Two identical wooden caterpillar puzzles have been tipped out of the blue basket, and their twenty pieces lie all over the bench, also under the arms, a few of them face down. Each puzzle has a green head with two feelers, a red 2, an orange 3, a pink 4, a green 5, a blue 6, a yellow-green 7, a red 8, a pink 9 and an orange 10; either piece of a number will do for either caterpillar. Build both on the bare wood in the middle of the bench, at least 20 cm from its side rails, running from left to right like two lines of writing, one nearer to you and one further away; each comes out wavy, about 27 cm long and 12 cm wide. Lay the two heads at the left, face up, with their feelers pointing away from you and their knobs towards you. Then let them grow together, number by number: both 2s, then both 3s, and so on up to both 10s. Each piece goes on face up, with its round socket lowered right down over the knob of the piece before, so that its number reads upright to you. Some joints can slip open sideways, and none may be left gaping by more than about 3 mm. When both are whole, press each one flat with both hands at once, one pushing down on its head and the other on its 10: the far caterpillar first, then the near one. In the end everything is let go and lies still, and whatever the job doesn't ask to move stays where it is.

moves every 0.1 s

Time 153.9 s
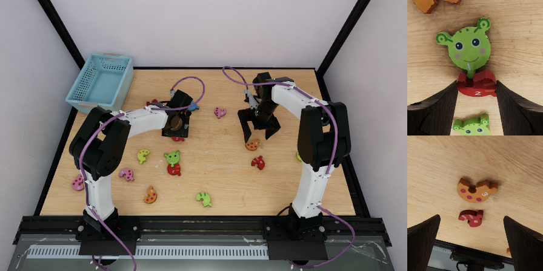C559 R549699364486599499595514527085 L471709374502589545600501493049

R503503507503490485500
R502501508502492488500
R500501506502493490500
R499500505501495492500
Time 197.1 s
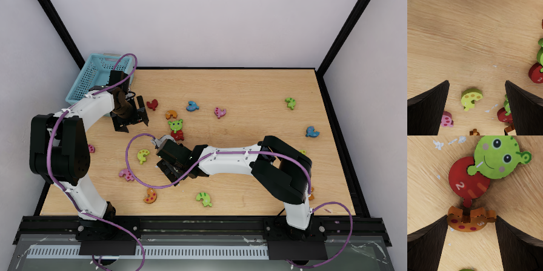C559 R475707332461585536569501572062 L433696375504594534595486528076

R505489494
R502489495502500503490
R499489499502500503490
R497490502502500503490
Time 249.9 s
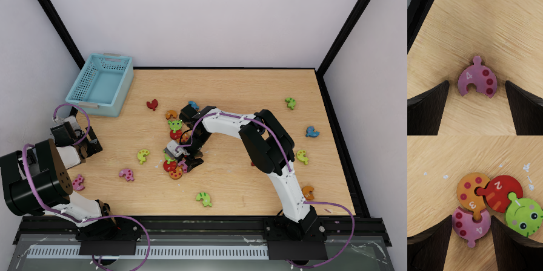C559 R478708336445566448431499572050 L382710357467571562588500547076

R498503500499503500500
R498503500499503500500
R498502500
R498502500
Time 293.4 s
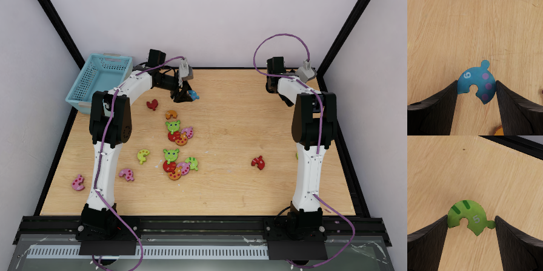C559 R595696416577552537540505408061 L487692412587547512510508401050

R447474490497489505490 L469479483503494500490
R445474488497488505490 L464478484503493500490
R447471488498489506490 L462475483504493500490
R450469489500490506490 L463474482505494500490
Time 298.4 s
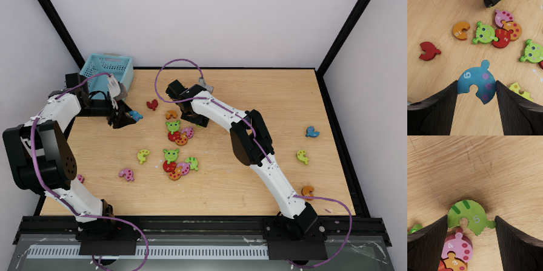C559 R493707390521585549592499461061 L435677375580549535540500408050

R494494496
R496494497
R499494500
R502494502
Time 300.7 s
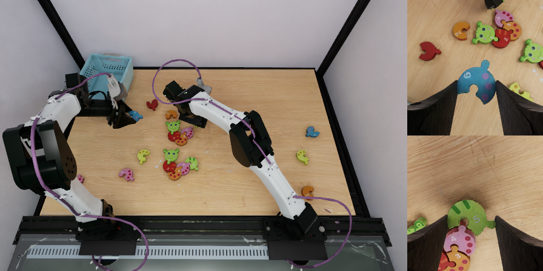C559 R491705388521584550592500461061 L435677375580549535540500408050

R496505497
R495506496
R495507495
R494508493
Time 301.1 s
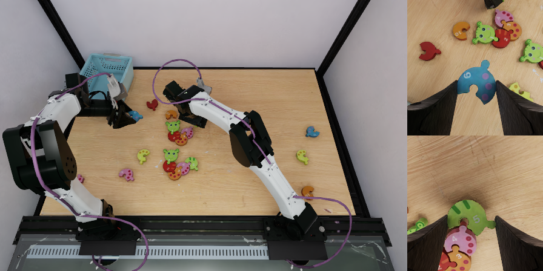C559 R491705388521584550592501460061 L435677375580549535540500408050

R494509492
R495509491
R497509490
R498508490
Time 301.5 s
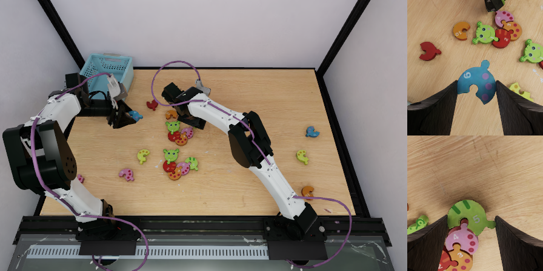C559 R490706387521584550592501460061 L435677375580549535540501408050

R498506492
R497504493
R497505494
R498505494
R498505494
R498505494
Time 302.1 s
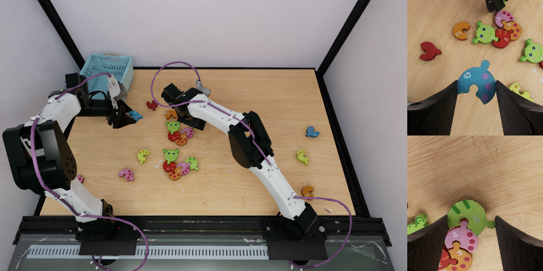C559 R490706386521584550592501460061 L435677376580549535540501408050

R498505495
R499504496
R500503498
R501502500
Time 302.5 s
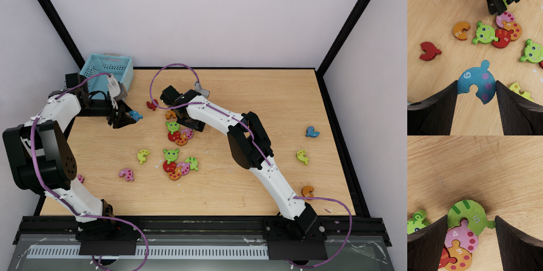C559 R489707385521584550592501460061 L435677376580549535540501408050

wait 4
R501502498499498498490
R500502496499496497490
R501503496499497497509
R501504496499497498500
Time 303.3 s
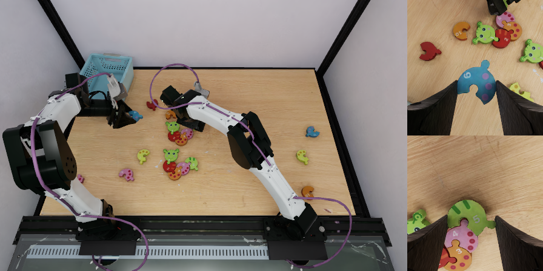C559 R489707385521584550592501461061 L435677376580549535540501408050

R501505496499498498500
R501506496499499499500
R500507496499501499500
R500509495500502500500
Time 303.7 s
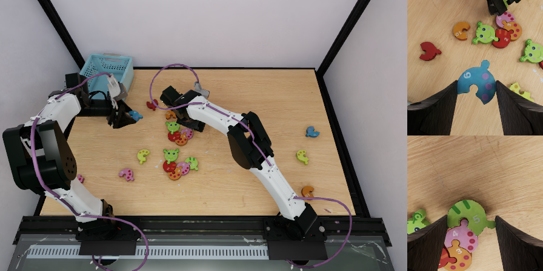C559 R489707385521584551592501461062 L435677376580549535540501408050

R500510495500503500500
R500511495
R500510495
R500510495
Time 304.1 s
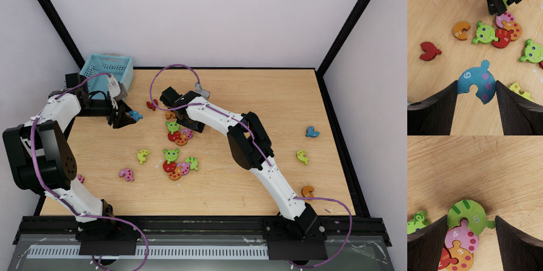C559 R489707385521583552591503458062 L435677376580549535540501408050

R500510495
R500510496
R500510496
R500510496
R500510496
R501510496
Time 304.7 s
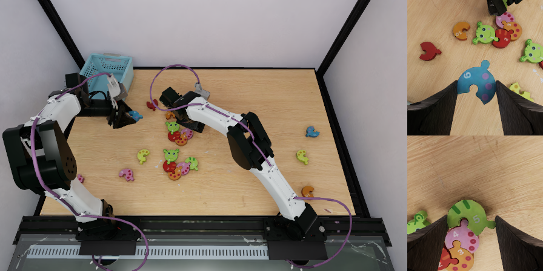C559 R489707385522583552591503458062 L435677376580549535540501408050

R501509496
R501509496
R501508497497500500500
R501508497497500500500
R501508497
R501507497
R501507497
R501507497
R501507497
R501507497
R501506497
R501506498
R501506498
R501506498
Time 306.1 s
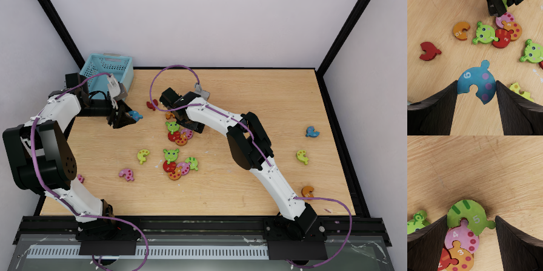C559 R489707385522583552591503458062 L435677376580549535540501408050

R501506498
R501506498
R501505498
R502504498
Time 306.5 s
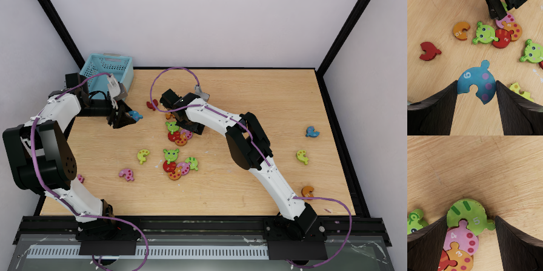C559 R488710384521584549591502458062 L435677376580549535540501408050

R503496502
R502497502
R502496502
R502496502
R502496502
R502496502
R502496502
R502497502
R502496502
R501494503502500499526
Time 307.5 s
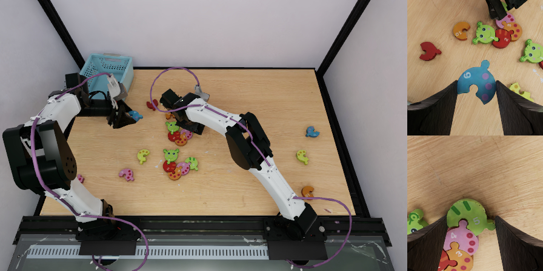C559 R488710384521584549591502458062 L435677376580549535540501408050

R501492503502500500526
R503491503502500499520
R505490502
R506475505503501500500
R506461508505500502500
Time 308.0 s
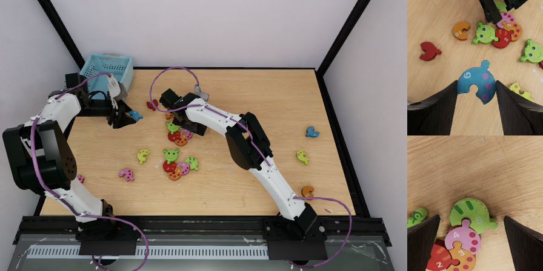C559 R487709384519584550591504459086 L435677376580549535540501408050

R506456509505500502500
R504442511508500504500 L506503500500501502490
R503427516511500507500 L511506499500503504490
R501427519512501508500 L511506499500503504490
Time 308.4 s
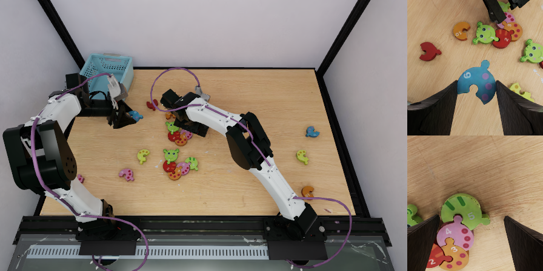C559 R489710381521586546591500459087 L435677376580549535540501408050

R499428521514501508500 L508505499499502504490
R497432521514500507500 L504503500499501503490
R500436523515501508500 L515509500499505506490
R504437525516501509500 L529514500499510508490
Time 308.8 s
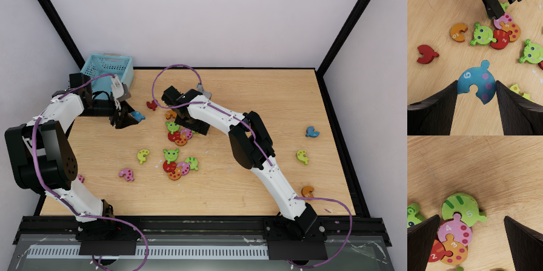C559 R490707382520587545591501458087 L439678375580551532537501407050

R504437525516501509500 L529514500499510508490
R515437523515502508496 L533515500499511508490
R522437522515503507500 L532516502500511509490
R529440519514503506500 L536516502500513510490
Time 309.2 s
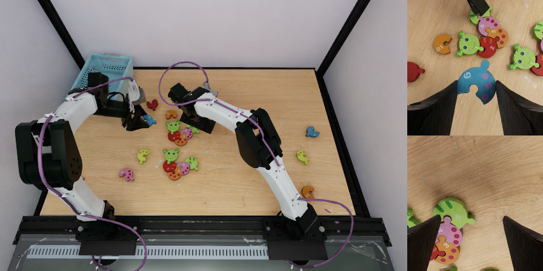C559 R497704382520587545590502456084 L450681373580555521525501403050

R535439519514503506500 L541516502501515511490
R537439521514503506500 L540516502502515511490
R539441520514503506500 L538517500501514511490
R527444521514502505500 L527515500500510509490
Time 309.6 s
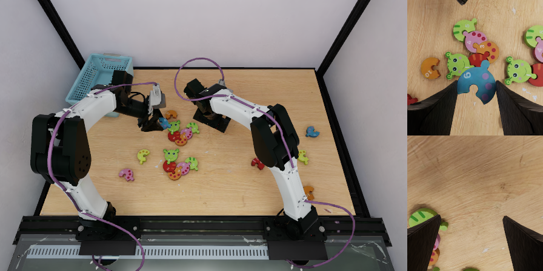C559 R508701382522588542588501452084 L462684372579560511511503401050

R528447519514502505492 L526515500500510509490
R530449518514502504492 L527515499500511509490
R540451515513503503494 L534517499500513510490
R532450518514503503500 L529515498500511509490
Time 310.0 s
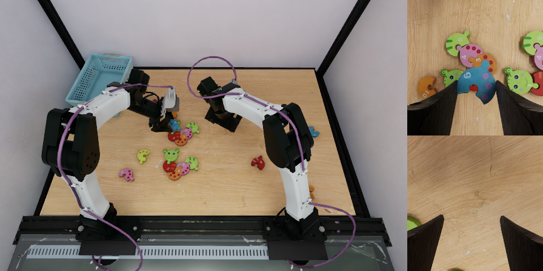C559 R521699380523589540586500448076 L473687371576565501498504400050

R534450521515503503500 L525515497499510509490
R534452520515502503500 L522515498499509508490
R542456517514502502500 L526515499500510508490
R533455518514502502500 L522514497500509507490
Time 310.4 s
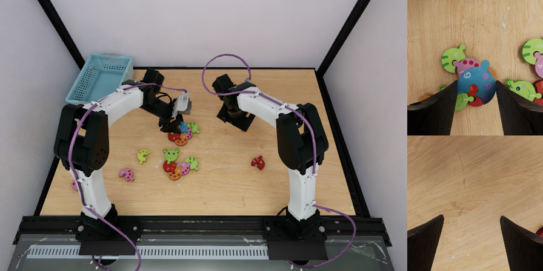C559 R532698380525589538583500445076 L480689370573568494489504401050

R535455520515502501500 L520514496499509508490
R535458520515502501500 L518513498500508508490
R542461517513502500500 L521513499500509508490
R534460518514502500500 L517513497500508507490
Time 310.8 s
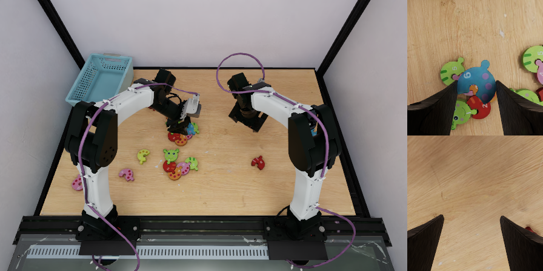C559 R541697380526590536582500443076 L486691370571570490482503402050

R537460520514502500500 L516513496499507507490
R538462518514501499500 L514513497499507507490
R544464517514502499500 L516513498500507507490
R536463518514501499500 L514513497500507506490
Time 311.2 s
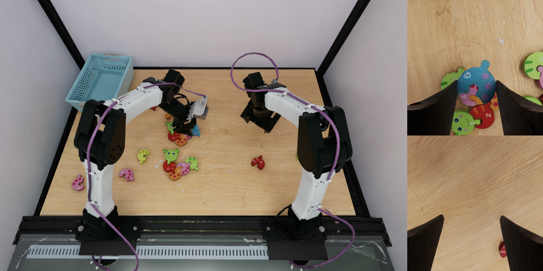C559 R555698379527590533579499439076 L491693369568572485476502403050

R538463520514502498500 L513513495500506506490
R538464520514501498500 L512512496500506506490
R545467518514502497500 L514512498500507506490
R538466517514501497500 L512511498500506506490
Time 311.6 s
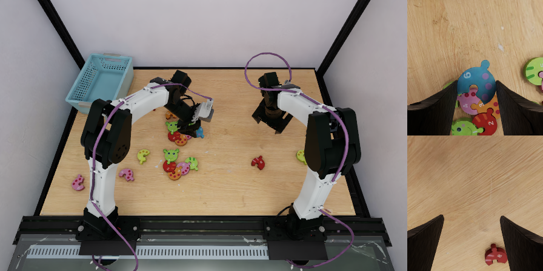C559 R566699379528591531577498436076 L495694369566573482471502404050

R541466518514502497500 L511513497500506506490
R541466520515501496500 L510513496500506506490
R547468519514502496500 L512513498500507506490
R540467519514502495500 L511512498500506506490
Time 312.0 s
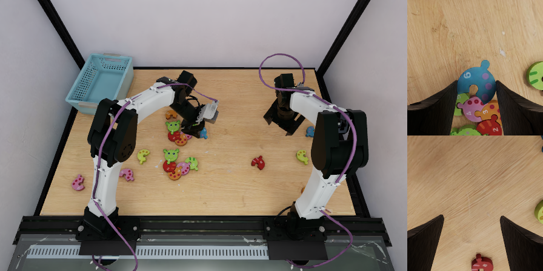C559 R577701378528592529574498433076 L499695369564574479467502406050

R543467519514502495500 L509515499500506506490
R543469519514502494500 L506517499500506506490
R543471517513501494500 L506517501500505506490
R547475517512502494500 L502519503500504505490
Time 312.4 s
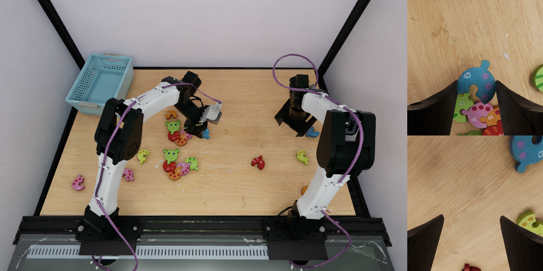C559 R587702378529592527571498430076 L501698370562575477464501407050

R550480517510503494500 L498520504500504505490
R538479517510501494500 L497516503501503504490
R537481517510501493500 L496515505501503504490
R536480518510501493500 L496514505501502503490
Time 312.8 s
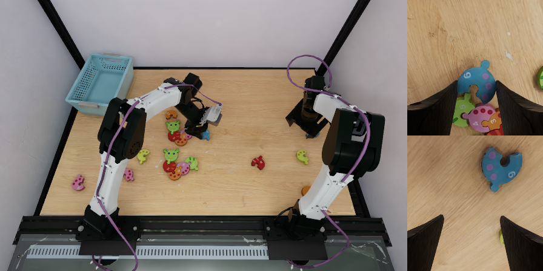C559 R597703377530592526569499427076 L501700370561575476462501407050

R538479519511501493500 L496515505501502503490
R539478518510502492500 L495516505500501504490
R533476519510501492500 L495514505501501503490
R529474520511501492500 L495513505500501503490
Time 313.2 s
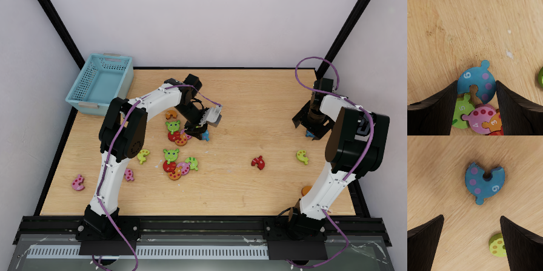C559 R603705376530592525567498426076 L500702370561575475462501408050

R528472521511500492500 L495512505501501503490
R526471522512500491500 L496512504500501503490
R528471521512501491500 L496511504500501503490
R527471522512501491500 L497511503500501503490
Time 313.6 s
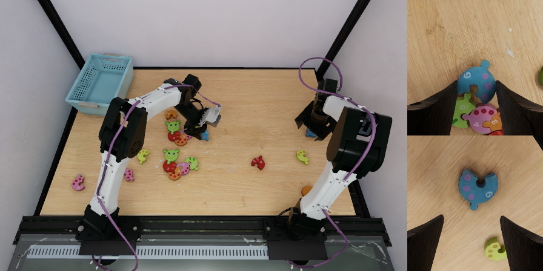C559 R606705376530592525567499425076 L500702370561576475461501408050

R525471521511501491500 L497510503500501503490
R526472520511501491500 L497509503500501503490
R526471520511501491500 L497508503500501503490
R524470521511501491500 L497505502
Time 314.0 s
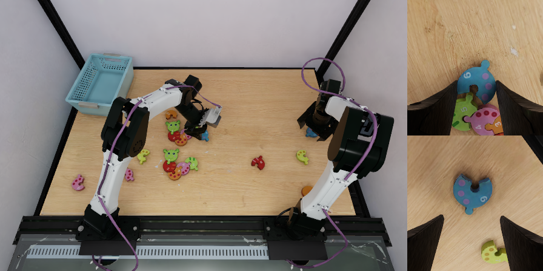C559 R609706376530592525566499425076 L500705371560576475461501408050

R524471521511501491500 L498501501
R524471521510501491500
R523471522511501491500
R522469522511501491500
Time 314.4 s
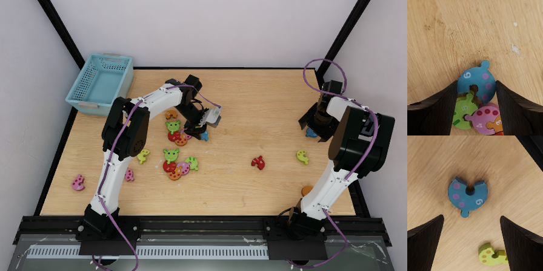C559 R610707375530592524565498424076 L499705372559577475460501408050

R520468523511500491500
R519467524512500491500
R519467524512500491500
R520467524512500491500
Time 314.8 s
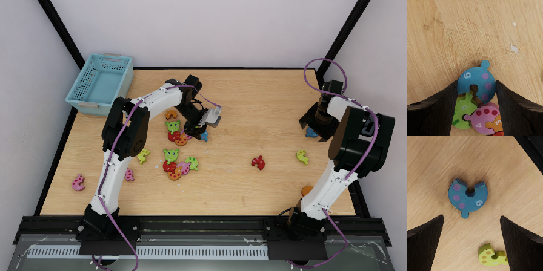C559 R610706375530592525566499425076 L499705372558577475460500408050

R518469521511501491500
R515474515508501492500
R510480507505501494500
R506486503503501496500
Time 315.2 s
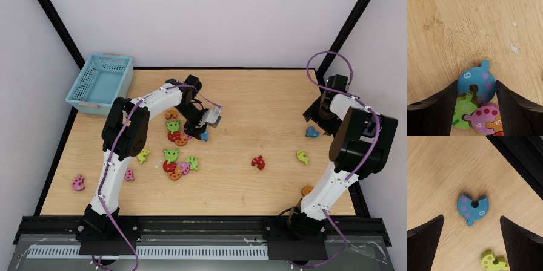C559 R614700381536588532566501425076 L499705372559577475460500408050

R503492501
R500498499
R499502498
R498502498
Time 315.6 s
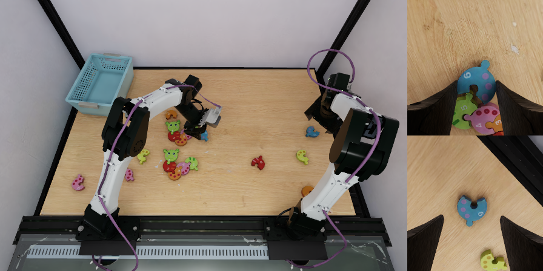C559 R615698381538586533565500424076 L499705372559577475460500408050

R498502499
R498502499
R498502499
R498502499
R498502499
R498502499
R499502498
R499511498499502501500 L499500502
R500519498500505501500 L498501503
R500520498500505500500 L497501504
R500525498499504501500 L495504503
R499530496498502501500 L494507503
